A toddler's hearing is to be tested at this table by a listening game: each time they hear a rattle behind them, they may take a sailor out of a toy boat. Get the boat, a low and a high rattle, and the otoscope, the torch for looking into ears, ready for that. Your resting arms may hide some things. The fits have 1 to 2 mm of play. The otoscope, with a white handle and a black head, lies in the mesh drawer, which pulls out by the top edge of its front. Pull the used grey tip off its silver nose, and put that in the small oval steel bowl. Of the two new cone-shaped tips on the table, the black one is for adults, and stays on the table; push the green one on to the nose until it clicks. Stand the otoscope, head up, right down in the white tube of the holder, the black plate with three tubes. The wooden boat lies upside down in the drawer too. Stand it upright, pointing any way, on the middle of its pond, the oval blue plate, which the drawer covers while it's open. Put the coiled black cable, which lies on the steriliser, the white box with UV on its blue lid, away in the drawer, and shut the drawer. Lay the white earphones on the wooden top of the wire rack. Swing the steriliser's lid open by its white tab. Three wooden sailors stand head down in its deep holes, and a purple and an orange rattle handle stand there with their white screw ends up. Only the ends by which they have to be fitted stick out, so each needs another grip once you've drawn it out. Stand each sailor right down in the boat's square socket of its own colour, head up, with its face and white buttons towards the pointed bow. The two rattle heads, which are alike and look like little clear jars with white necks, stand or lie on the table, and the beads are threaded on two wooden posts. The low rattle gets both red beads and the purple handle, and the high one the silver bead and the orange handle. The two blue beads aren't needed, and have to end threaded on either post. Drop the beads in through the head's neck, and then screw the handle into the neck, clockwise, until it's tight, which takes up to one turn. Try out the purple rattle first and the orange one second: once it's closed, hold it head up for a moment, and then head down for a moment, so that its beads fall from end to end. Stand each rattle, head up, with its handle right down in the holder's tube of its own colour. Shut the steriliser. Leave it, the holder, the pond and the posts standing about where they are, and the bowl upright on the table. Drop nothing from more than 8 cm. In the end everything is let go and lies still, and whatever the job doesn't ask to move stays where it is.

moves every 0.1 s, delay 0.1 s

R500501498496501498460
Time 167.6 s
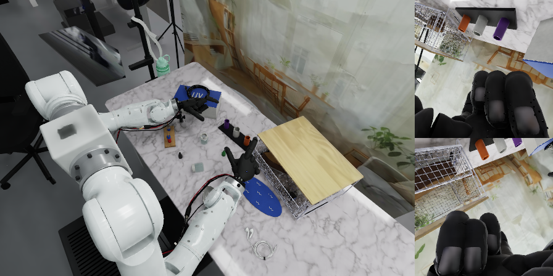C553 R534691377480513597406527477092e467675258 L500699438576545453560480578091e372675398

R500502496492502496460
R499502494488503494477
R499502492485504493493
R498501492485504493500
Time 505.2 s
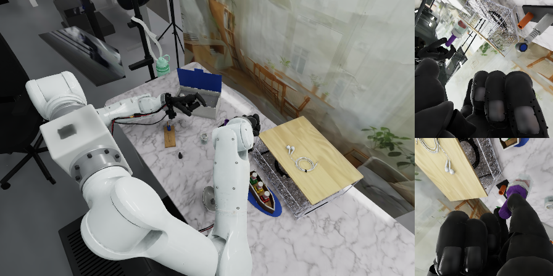C553 R532667380486597519443508418013e508659273 L487679423559510420580483557060e366672399

R491509505513501513491
R491511504513502513491
R491511504513502513491
R490511504513501513491
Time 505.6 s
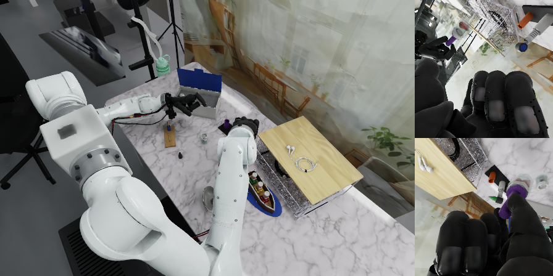C553 R527670383468586540440514421013e501664267 L487679423559510420580483557060e366672399

R491511504513502513491
R491511505513502513491
R490512505513501513491
R490511505513501513491
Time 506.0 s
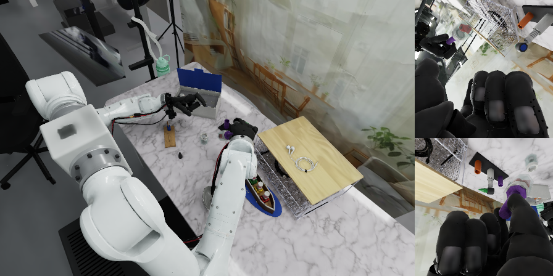C553 R523673386454569556436519425013e492668264 L487679423559510420580483557060e366672399

R490512505513502514491
R490511505513501514491
R490512505513501513491
R491511506513502513491
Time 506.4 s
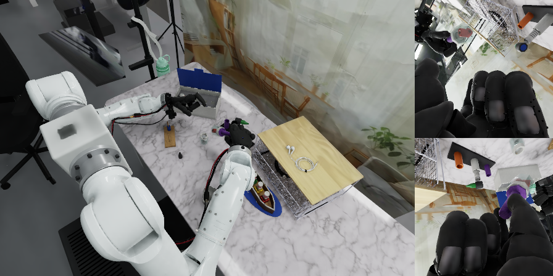C553 R519676388444547568432521430013e483672263 L487679423559510420580483557060e366672399

R489512506513501514491
R490511506513501513491
R491512506513501513491
R490511506513501514491
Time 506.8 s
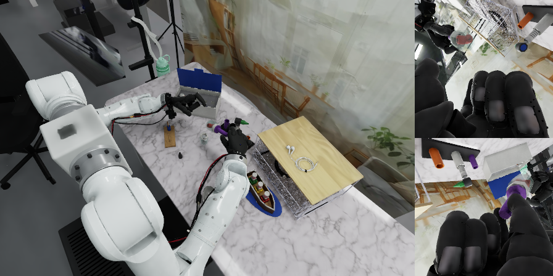C553 R515678391439522576427522435013e475676265 L487679423559510420580483557060e366672399

R489512506513501514491
R489511506512501512491
R493509504507501508491
R494507504506501507491
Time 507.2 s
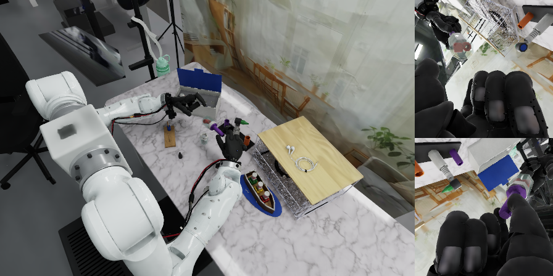C553 R511682393438500578423520439013e469678269 L487679423559510420580483557060e366672399

R494505504507500507491
R493507504507500508491
R495506503506501506491
R494505503506500506491
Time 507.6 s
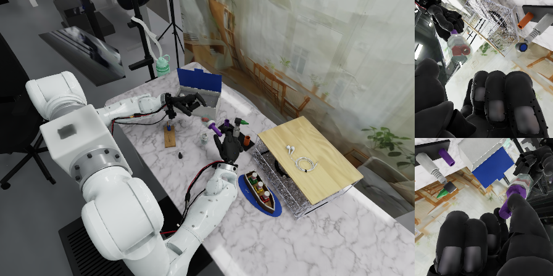C553 R510683395439488578421519442013e467679272 L487679423559510420580483557060e366672399

R494506503506500507491
R496505503504500505491
R498502501
R500500500
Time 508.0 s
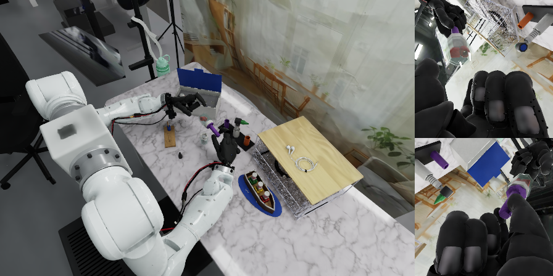C553 R508685396440479577420517443013e465680274 L487679423559510420580483557060e366672399

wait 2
L505503493
L510505487
L509503488
L508501490
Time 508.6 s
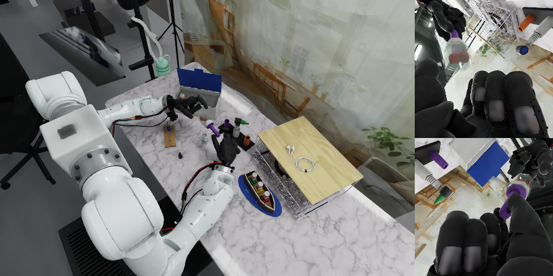C553 R508684395440478577420517443013e465680274 L490681420559510420580483557060e367673398

L508501490
L508501489
L505500493
L504500495
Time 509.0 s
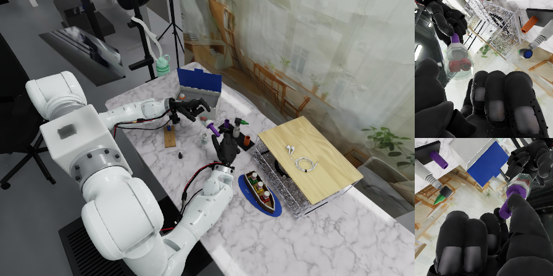C553 R508684395440478577420517443013e465680274 L492682417559510420580483557060e369674396

L504501495
L505501493
L505501493
L505500493
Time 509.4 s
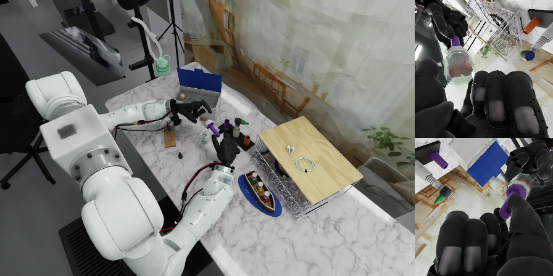C553 R508684395440478577420517443013e465680274 L493682415559510420580483557060e370675395

L504500495
L502499498
hold
hold
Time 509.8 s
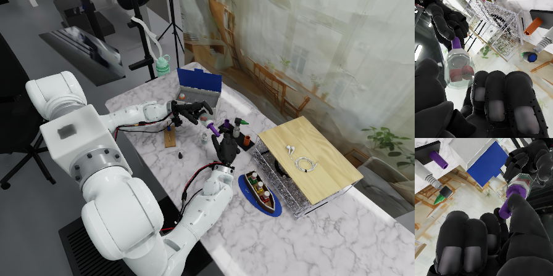C553 R508684395440478577420517443013e465680274 L495683414559510420580483557060e370675394

hold
L501500499500499499460
L501500499500500499460
L500500499500500500464
L500501500500500500464
